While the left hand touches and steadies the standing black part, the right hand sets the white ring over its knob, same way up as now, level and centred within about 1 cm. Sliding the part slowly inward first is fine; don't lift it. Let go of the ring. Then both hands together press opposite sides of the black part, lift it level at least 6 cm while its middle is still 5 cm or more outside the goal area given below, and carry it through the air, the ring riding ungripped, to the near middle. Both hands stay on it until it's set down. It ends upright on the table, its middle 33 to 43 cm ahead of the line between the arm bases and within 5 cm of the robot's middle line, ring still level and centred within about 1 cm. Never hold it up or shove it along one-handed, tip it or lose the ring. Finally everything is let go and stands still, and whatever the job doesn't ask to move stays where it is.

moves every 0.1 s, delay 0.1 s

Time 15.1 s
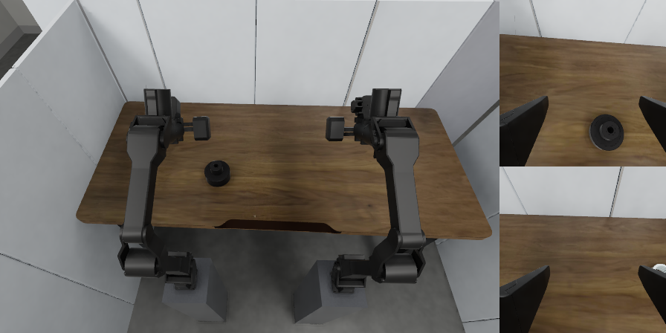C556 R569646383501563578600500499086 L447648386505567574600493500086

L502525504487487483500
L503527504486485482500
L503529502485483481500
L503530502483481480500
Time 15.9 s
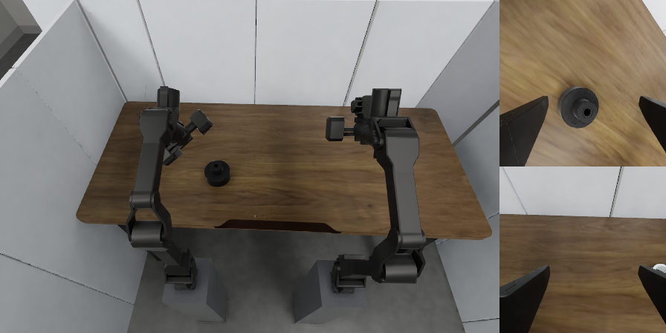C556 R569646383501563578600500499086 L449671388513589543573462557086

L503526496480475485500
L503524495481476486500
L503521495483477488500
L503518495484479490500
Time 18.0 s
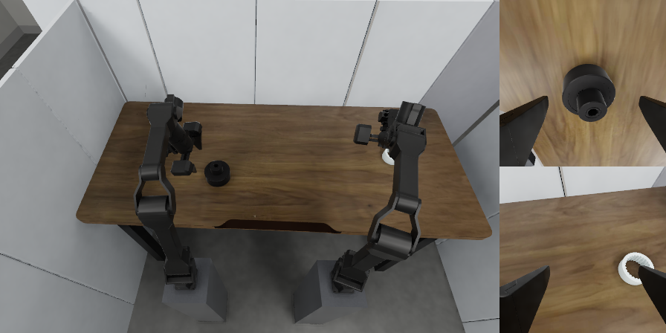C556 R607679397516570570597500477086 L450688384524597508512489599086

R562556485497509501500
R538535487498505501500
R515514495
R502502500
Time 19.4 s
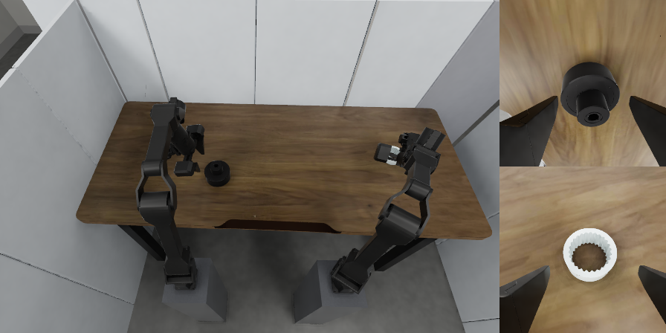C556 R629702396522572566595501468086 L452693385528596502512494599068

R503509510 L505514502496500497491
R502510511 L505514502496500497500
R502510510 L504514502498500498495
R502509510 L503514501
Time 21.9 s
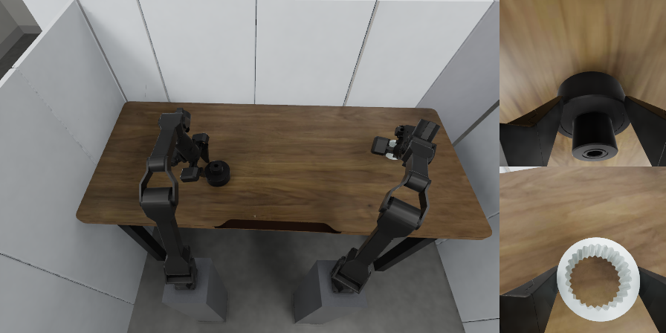C556 R628701403518572567596502472064 L455705386532595498512498599058

R491487499500497500500 L500503500
R491488499500497500500 L500502500
R491488499
R493491499500498500500 L500502500
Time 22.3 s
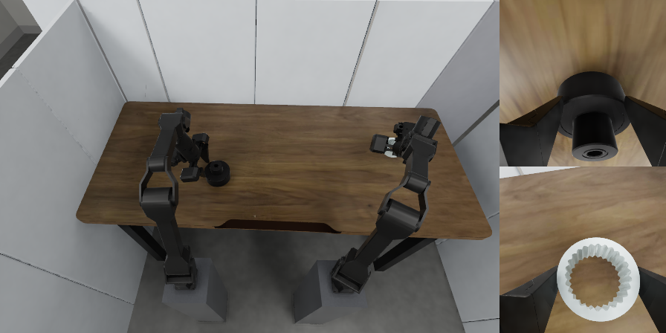C556 R624697403516572567597502475064 L455705386532595498512498599058

R494491499 L500502500
R493492500500498499500 L500502500
R494492499500498499500 L500502500
R494493499500498500500 L500503500
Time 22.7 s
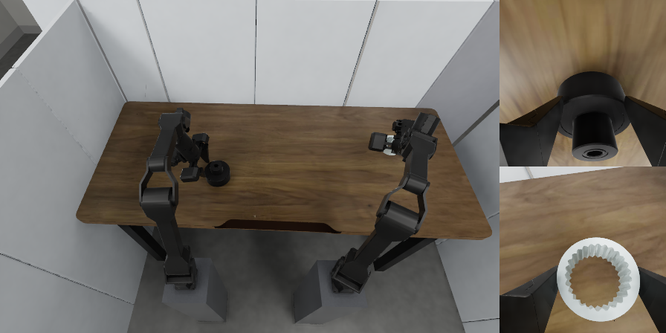C556 R622693403514572568598502478064 L455705386532595498512498599058

R495493499500498500500 L500502500
R495493500
R496494500501498500500
R496495500 L500502500
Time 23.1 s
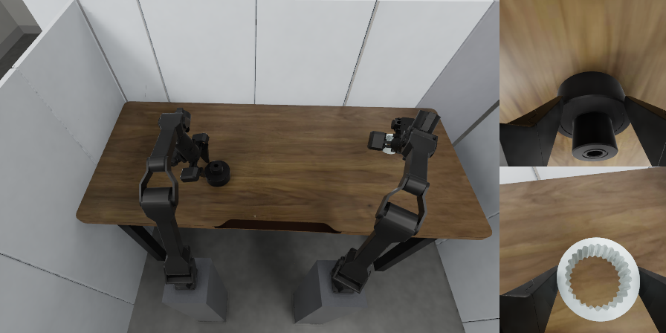C556 R620691402513572568598501480064 L455705386532595498512498599058

R497495499 L500502500
R497495500 L500502500
R497496500500499500500 L500502500
R497496500
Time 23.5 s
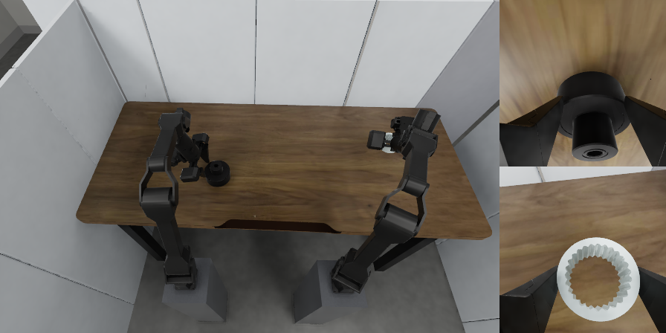C556 R618689402511572568598502482064 L455705386532595498512498599058

R497497499 L500502500
R497496500500499499500 L501503500
R497497500 L500502500
R497496500500499500500 L500502500
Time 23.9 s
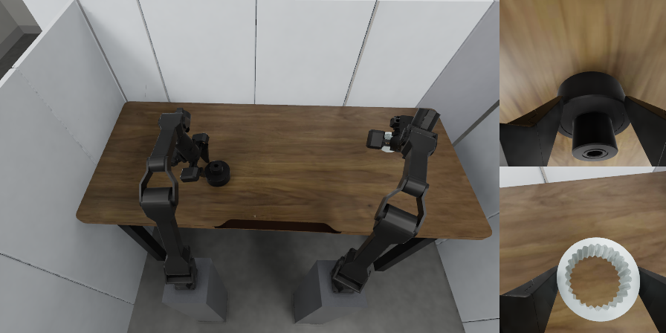C556 R617688402511572568598502483064 L455705386532595498512498599058

R497497499 L500502500
R497495500501499500500 L500502500
R497496500 L500502500
R498497500
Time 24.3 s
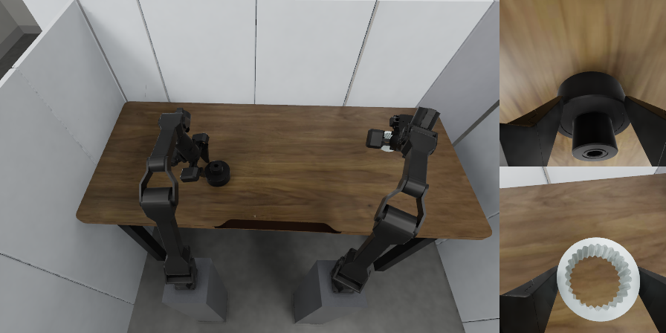C556 R616687402510572569599502484064 L455705386532595498512498599058

R498498500 L500502500
L500502500
L500502500
L500502500
L500502500
L500502500
L500503500
L500502500
hold
L500502500
L500502500
L500502500
R495500503500498500500 L500502500
R483499509500494500500 L500502500
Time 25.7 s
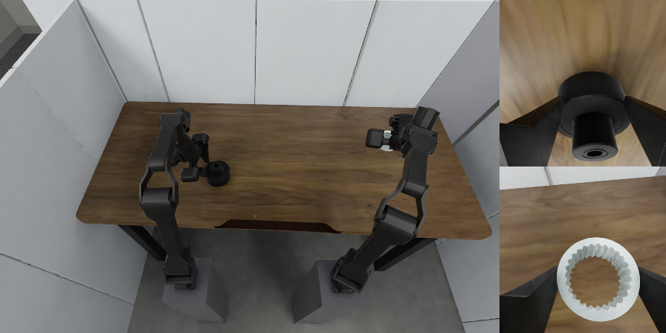C556 R615686402510572569599502484064 L455705386532595498512498599058

R466499518500489500500 L500502500
R446500526500483500500 L500502500
R429500529499479500500 L500502500
R413500528499476500500 L500502500
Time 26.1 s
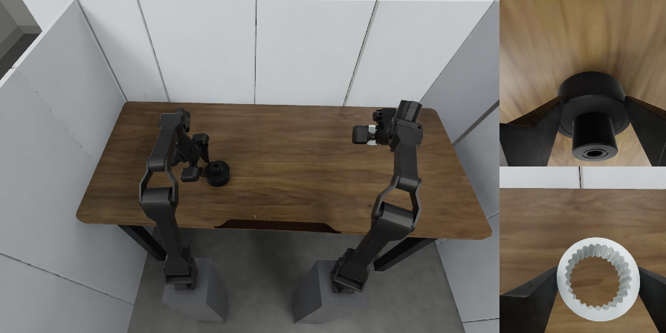C556 R600686410498572569600502502064 L455705386532595498512498599058

R399499524500473500500 L500503500
R387500516500470500500 L500502500
R379501506500468500500
R374502494500467500500
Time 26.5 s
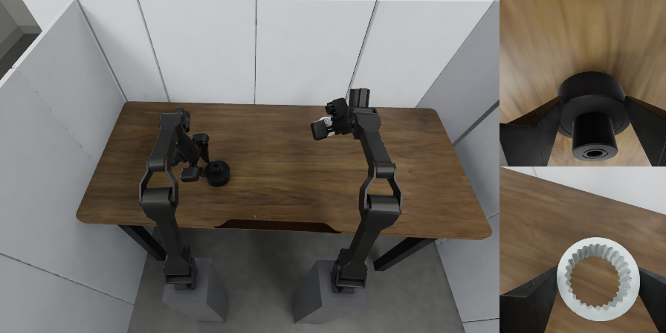C556 R558686420472572563592502540064 L455705386533595498512498599058

R373502481500467500500 L500502500
R376502467500468500500
R383502457500469500500 L500502500
R394503450500471500500 L500502500
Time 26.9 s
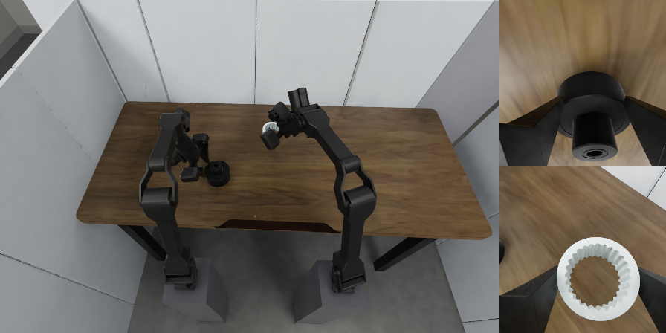C556 R508688412447572544565502576064 L455705386533595498512498599058

R408503446500474500500
R424503447501478500500
R440502453500482500500
R457502463500486500500 L500502500
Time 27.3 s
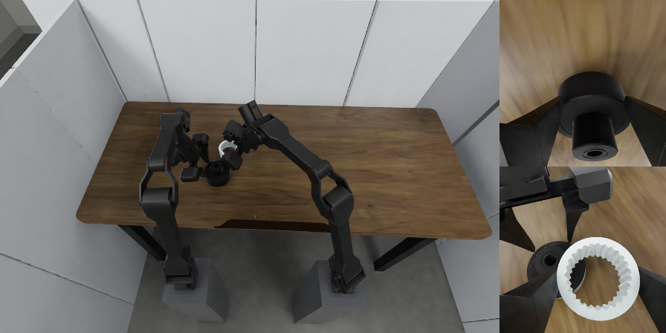C556 R472689392435572523535502594064 L455705386533595498512498599058

R476501478500492500500
R491500492500497500500
R498501499 L500502500
hold
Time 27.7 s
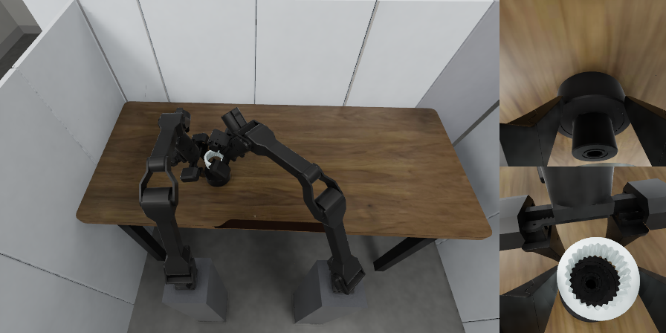C556 R463690385433572516525502597064 L455705386533595498512498599058

L500502500
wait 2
L500503500
L501502500
L501502500
hold
R501501499 L501502500
R501503499
R501504498 L501502500
R501504498 L500502500
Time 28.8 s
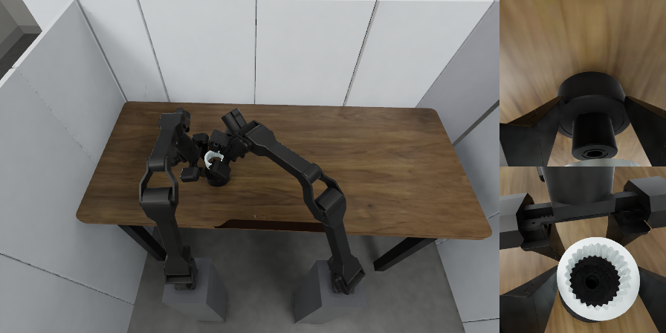C556 R463690385433572516525502597064 L455705386533595498512498599058

R502503499 L500502500
R501503499 L500502500
R501503500 L501502500
R501504500 L501502500
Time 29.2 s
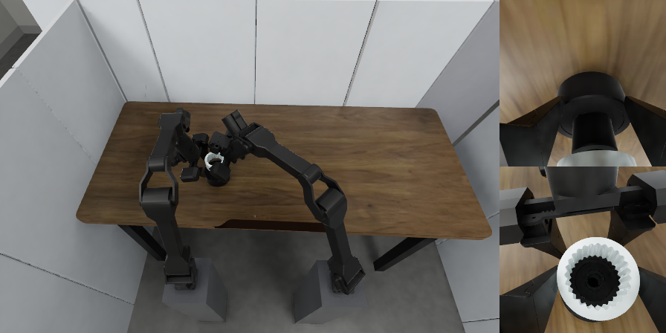C556 R463692384433572516525502597064 L455705386533595498512498599058

R501504499 L500502500
R501503500 L500502500
R500503500 L500502500
R500504500 L500502500
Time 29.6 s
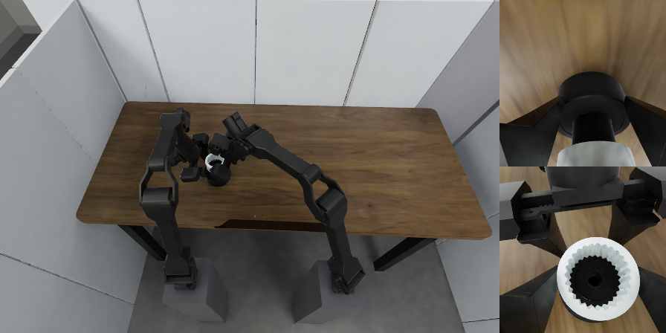C556 R463693384433572516525502597064 L455705386533595498512498599058

R501505500 L501502500
R501506500 L500502500
R501503500 L500502500
R501503500 L500502500
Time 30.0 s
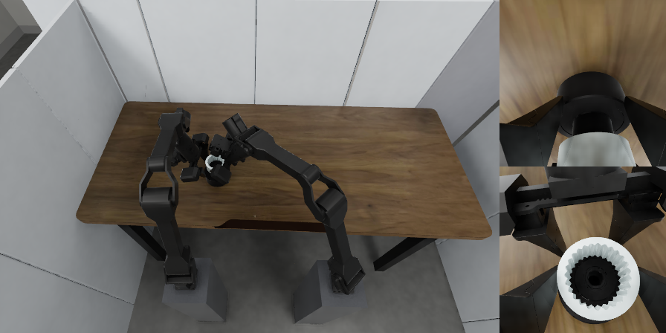C556 R463695384433572516525502597064 L455705386533595498512498599058

R501504500
R500504500 L501502500
R500504500 L501502500
R500503500 L500502500
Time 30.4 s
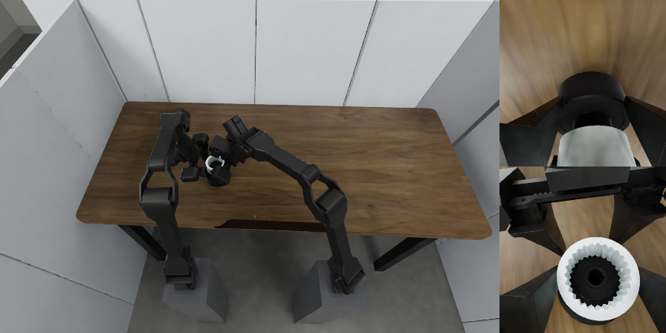C556 R463696384433572516525502597064 L455705386532595498512498599058

R501504500 L500502500
R501505500 L501502500
R501505501
R501505500 L500502500
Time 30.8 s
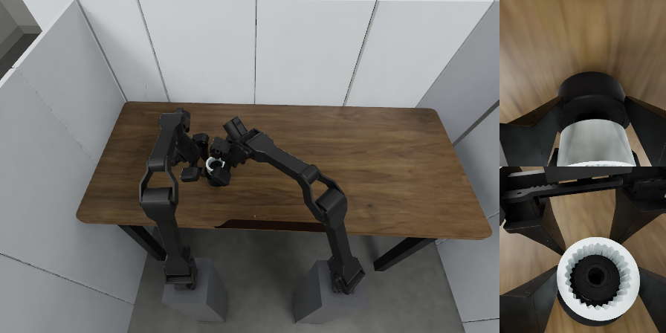C556 R463698384433572516525502597064 L455705386532595498512498599058

R501503501 L500502500
R501503500 L500502500
R500503500
R501505500 L500502500
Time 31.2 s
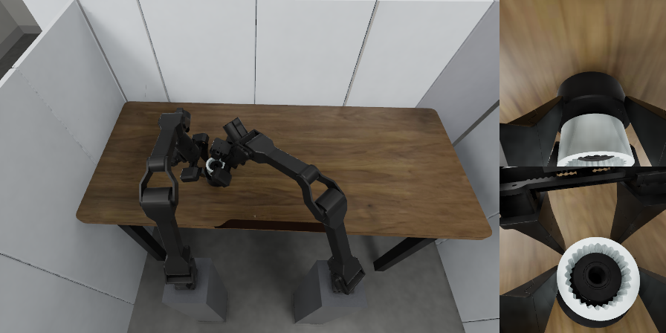C556 R463699384433572516525502597064 L455705386532595498512498599058

R501505500 L501502500
R501504500 L500502500
R501504500 L500502500
R500504500 L501502500
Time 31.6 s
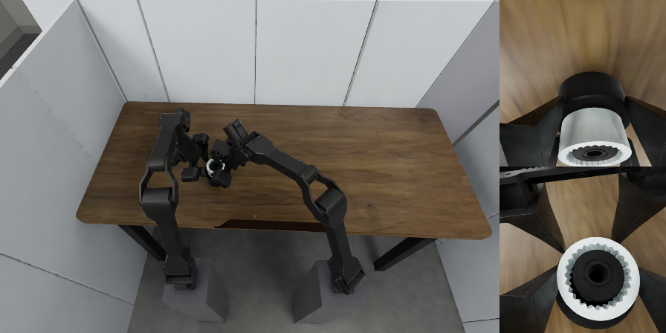C556 R463701384433572516525502597064 L455705386532595498512498599058

R500505500 L501502500
R501505500 L500502500
R501505500 L500502500
R501505499 L500502500
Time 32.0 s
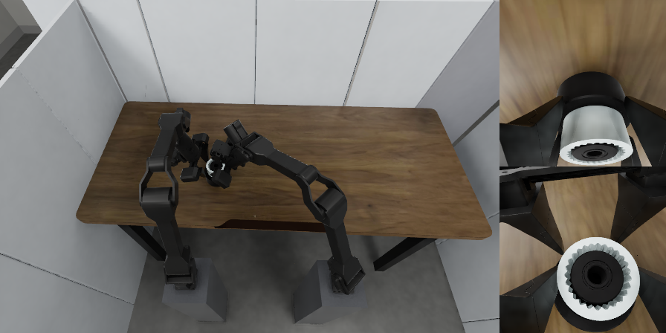C556 R463701384432571517525501597064 L455705386532595498512498599058

R500500500500500500500 L500502500
L500502500
L501502500
R501502500 L500502500
R501502499499500500516 L500502500
R500501500500500500516 L500502500
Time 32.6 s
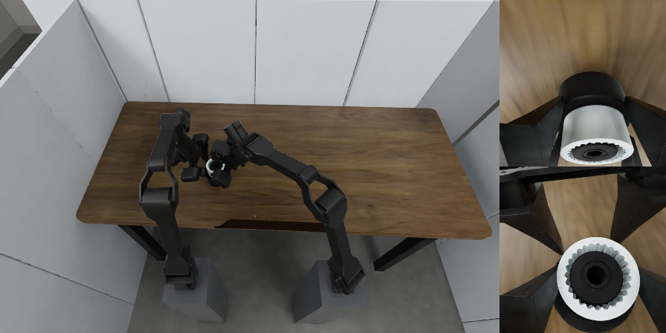C556 R463701385432571517525501597067 L455705386532595498512498599058

R501502500500500499510 L500502500
L501502500
R500498501 L501502500
L500502500
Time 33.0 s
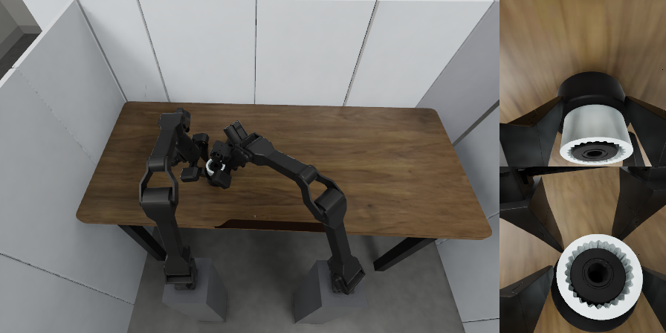C556 R463702384433572516525501597079 L455705386532595498512498599058

L500502500
R504500499499499498500 L500502500
R510501498499498496500 L500502500
R512500498500497495500 L500502500
R512500497499497495500 L501502500
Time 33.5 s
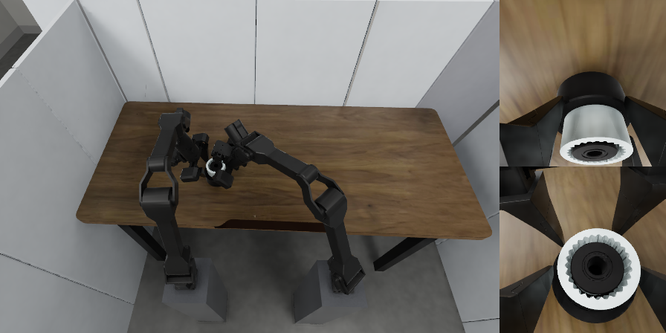C556 R465702384435574515524501597079 L455705386532595498512498599058

R512500498500497494500 L498501500
R512501498500497494500 L495499500
R511502497500497494500 L493499501
R511502498500498494500 L492499501502500500500
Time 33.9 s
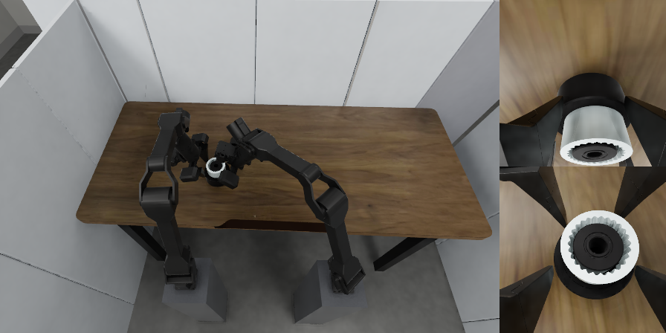C556 R470702383440579511519501598079 L454705386533595497512499599058

R512504499501498493495 L494502501504500499500
R511505499502497493495 L496505501505500499500
R507503499501498495500 L498504501504500499500
R505504500502499496496 L499504501503500500500
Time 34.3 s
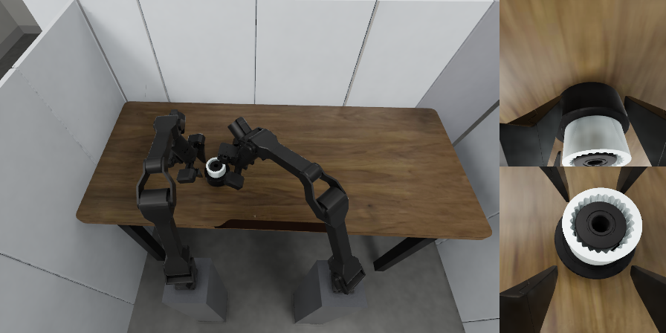C556 R474703382447584510515498599073 L451706387533594501512494599058

R505505500503499495495 L500505501504500500500
R506506500502499495500 L500505500503500500500
R504506501502500495496 L501504500503500500500
R502507501502500496493 L502503501503500500500
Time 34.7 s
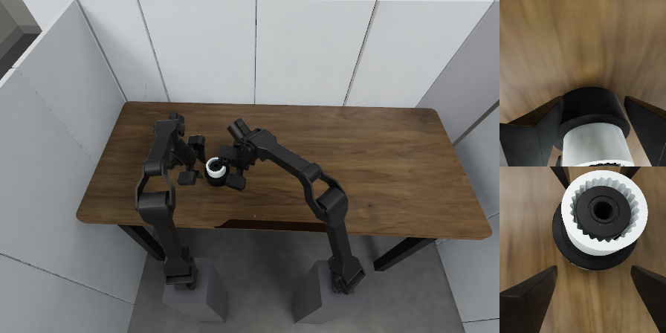C556 R476705382452587511514495599067 L451708387534594506512490599058

R501506501503500496500 L502504501503500500500
R502506501502500496500 L502503500
R501506500502500497495 L501502500502500499500
R499505501502500498495 L502502500
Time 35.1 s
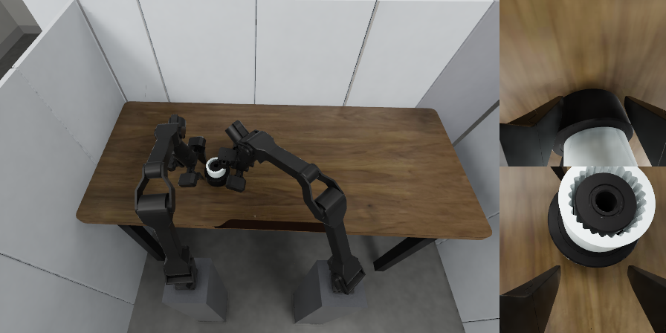C556 R477708382457589514513491599062 L452709387534594508512487598058

R499505501501500498500 L503502500
R499503501501500498500 L503501500
R499504500501500498500 L503501500501500500500
R499503501501500498500
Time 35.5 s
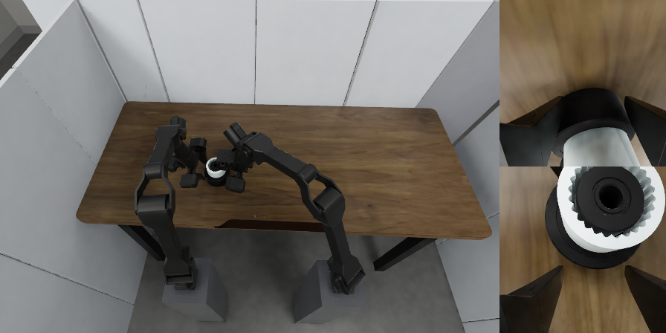C556 R477709382459590516513489599059 L453710387535593509512485598058

R498502500 L502501500
R497502500501499499500 L503500500
R496503500 L503500500
R496503501 L503501499
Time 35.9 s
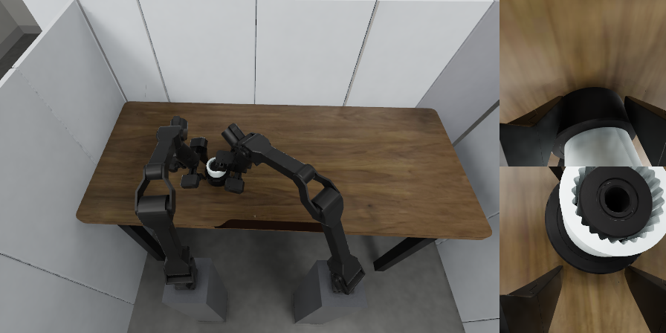C556 R476710383461590517512487598059 L454710387534593510512485598058

R496502501 L503500499501500500500
R496502500500500499500 L503500500
R497500500 L502500500
R498501499
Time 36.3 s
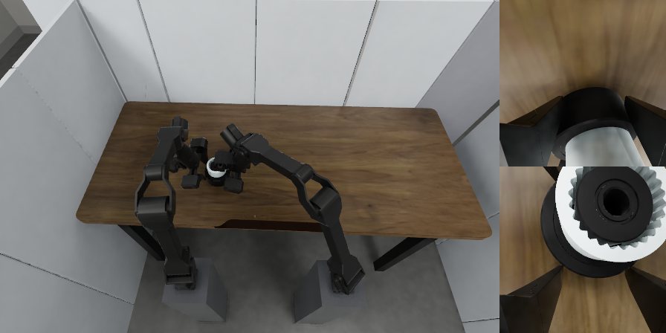C556 R476711383462591517512486598059 L454710387533594511512484598058

R498501499 L502500500
R498501499 L502500500
R498501499
R498502499 L502500500
R498501498 L502500500
R498501499 L502500500
R496501499 L504500500
R495501499 L505500499
R496493499 L506492499
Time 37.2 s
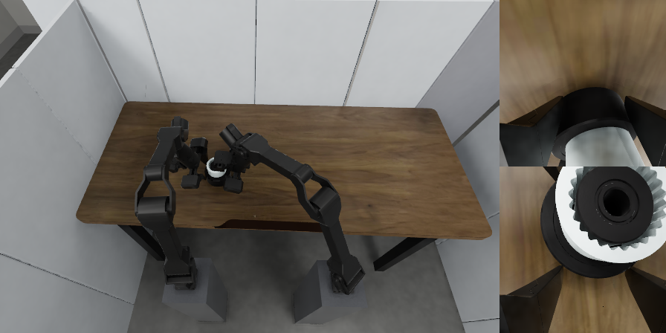C556 R476711383463591517512486598059 L454710387533594511512484598058

R499486499 L507485499
R503479499 L511478501
R506476499 L514476500
R508474501 L516476501500500498500
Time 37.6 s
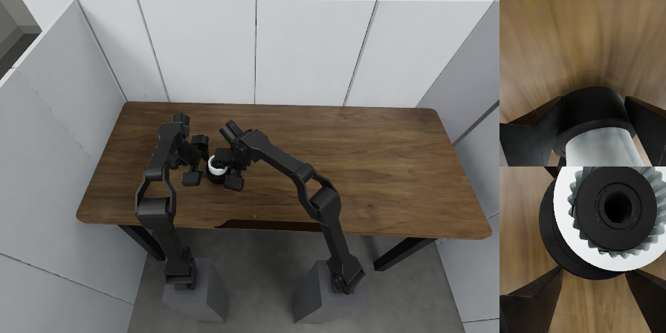C556 R478706383464592517513487598059 L456705387532594511512484598058

R509475500501498502500 L516476501
R511476500 L519478500
R513478500 L520479500500499499500
R515480501 L522482501
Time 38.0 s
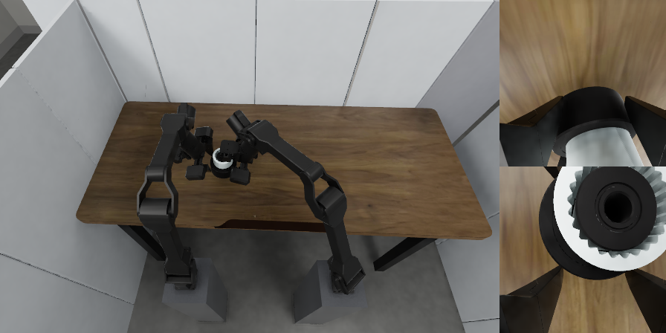C556 R483697384463592517512487598059 L461696387532594512511484598058

R516483501500498501500 L524484502
R514489501 L522490501500500498500
R512494501 L519495500
R511496500500498501500 L518497501
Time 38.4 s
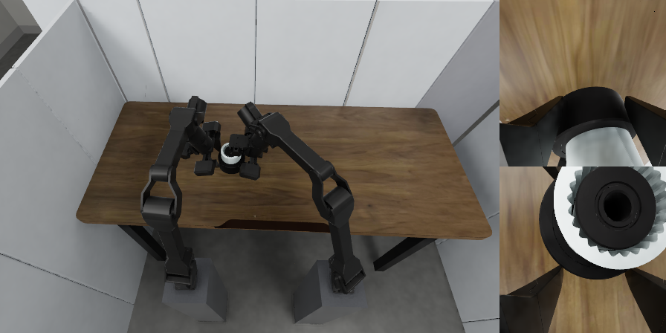C556 R490692385463592516511487599059 L468691387532594512509484598058

R508497500 L515498501
R507499501 L515500501500500499500
R509501501 L517502501
R511502501501498501500 L519502501
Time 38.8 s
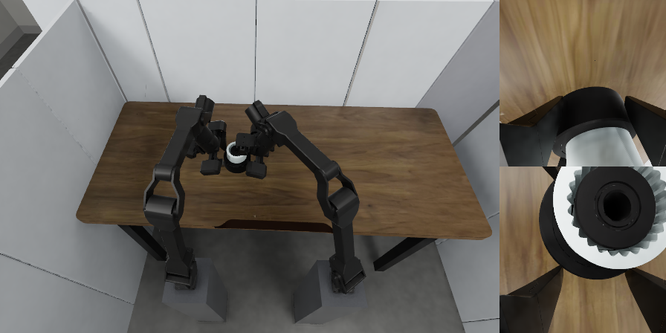C556 R495692385463592516510487599060 L473690388532594513509484598058

R507501500 L515502500500500498500
R506502500 L514503500
R508503501 L516504501
R510504501 L518505501500500499500
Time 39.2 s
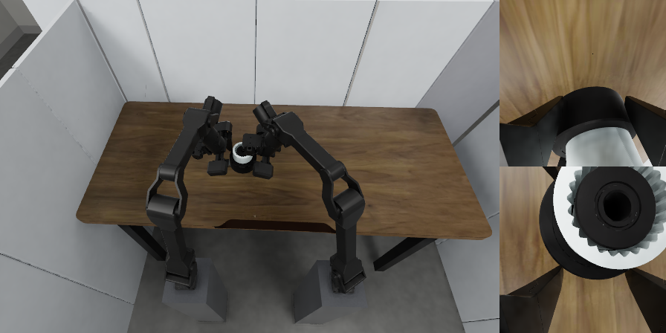C556 R500693386463592516509486599060 L478692388533594513508483598058

R507503500 L515504500
R506504500500498501500 L515504500
R507505500 L515505501
R509506501 L517507501500500499500
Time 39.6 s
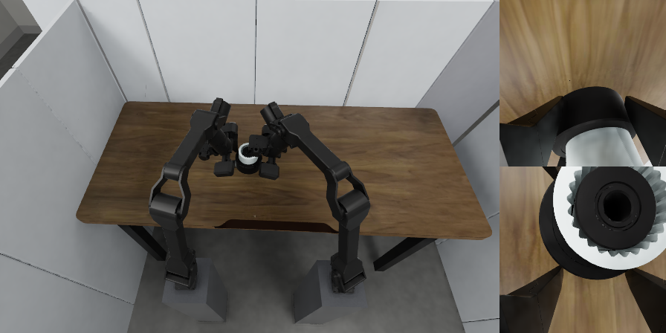C556 R505695386463592516509486599060 L483694389532594514507483598058

R506504500 L514505501
R505504500 L514505501
R506505501500498501500 L515506501
R508507501 L516508500499500499500
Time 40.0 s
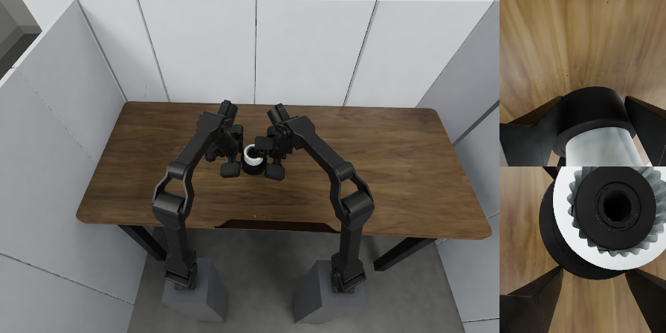C556 R509698387463592516508486599060 L487696389532594514507483598058

R505505500 L513506500
R504506500 L513507500
R503507500 L512508501500500498500
R504508500 L513509501
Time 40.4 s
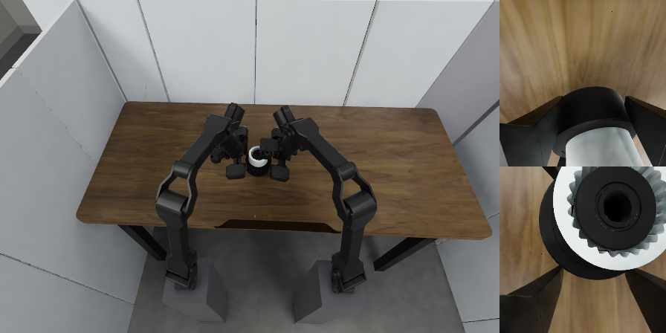C556 R513701387463592515508487599060 L491700389532594514506484598058

R503507500 L512508500
R500504500 L509505499
R499504499500498502500 L507504500
R498505499 L507506500
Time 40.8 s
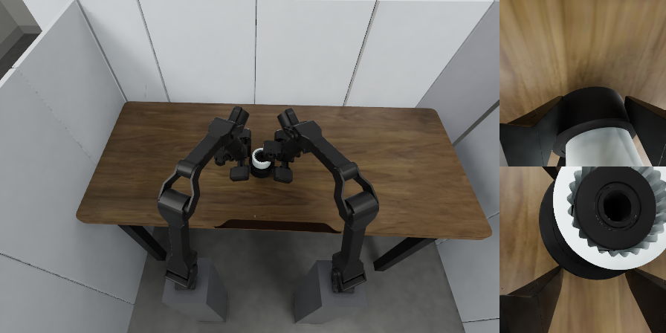C556 R516704388463592515507487599060 L494703390532594514505484599058

R498505499 L508506500
R498505499 L508505500
R498504499 L507505500
R498503499 L507504500
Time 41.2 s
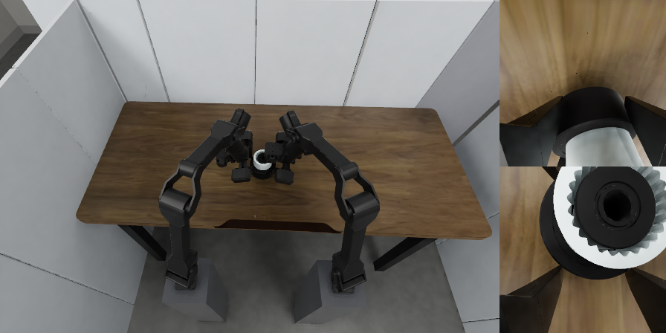C556 R517706388462591515507487599060 L495705390532594514505484599058

R497503499 L506504499
R497503499 L506503499
R497500499 L506502499
R496501499 L505501500
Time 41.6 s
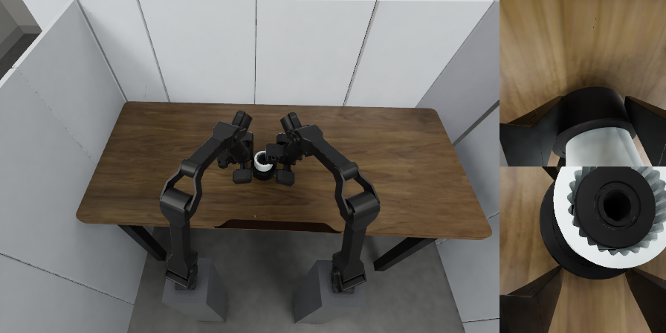C556 R518708388462591515507487599060 L496707390532594514505484599058

R496502499 L504503500500500499500
R495503499 L505503499
R496503499 L505503499
R496503499 L505503499
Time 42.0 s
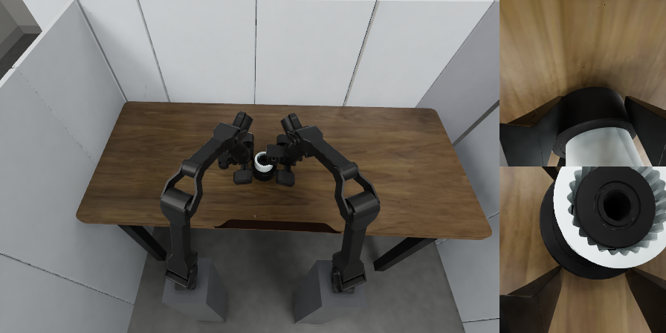C556 R518710388462591515507487599060 L496709390532594514505484599058

R496502499 L505503500
R496503498 L505503500
R496503499 L505503500
R496504499 L505503499
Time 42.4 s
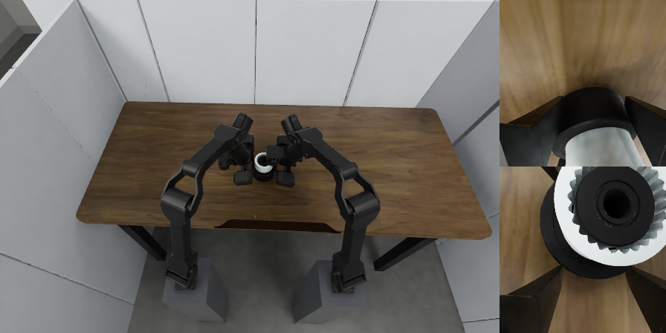C556 R518711388462591515507486599060 L496710390532594514505484599058

R496503498 L505502499
R496502498 L505502499
R496502498 L505501499
R496501498 L505500499
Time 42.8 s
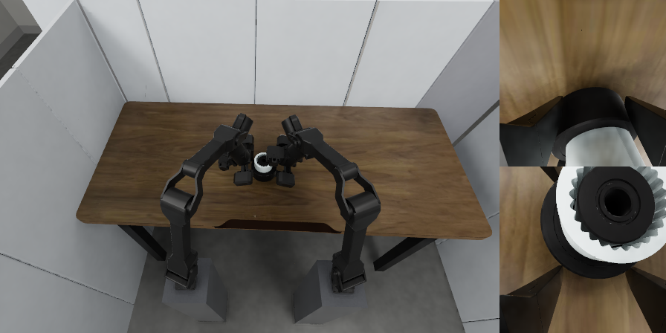C556 R518711388461591516507486599060 L496710390532594514504483599058

R496501498 L505501499
R496501498 L505501499
R496502498 L505501499
R496501499 L505501498
R496502498 L505500499
R501500498500499500516 L500499499500501499518
R506499498500499500516 L495498499500501499518
R509492498500499501512 L492491499500501499513
R512486499 L488485499
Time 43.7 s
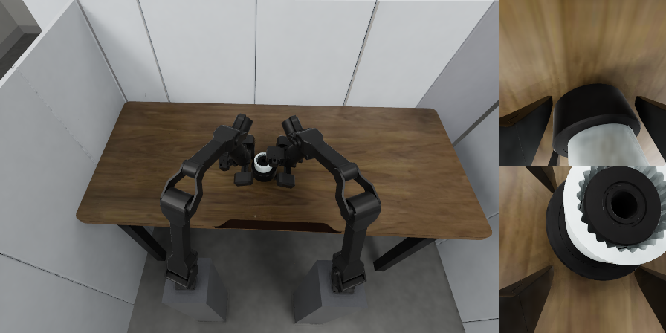C556 R519711387460590515506486599078 L496710390534593513505484599078

R515474497500500500507 L484475497500500500506
R519467495 L480467496500499500505
R522463494 L478462496
R522463494 L478463495
